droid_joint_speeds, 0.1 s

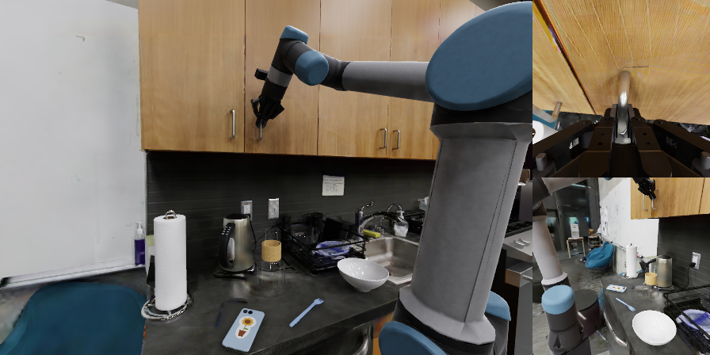R joints -198 -97 75 -110 -91 1, 567 -41 612, 63 -22 -74, -32 -95 0, 9. Camera 37 555 455, 64 -76 -6, -76 -64 1

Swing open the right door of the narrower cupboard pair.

[-0.11, -0.20, 0.17, 0.04, 0.24, -0.27, 1.00]
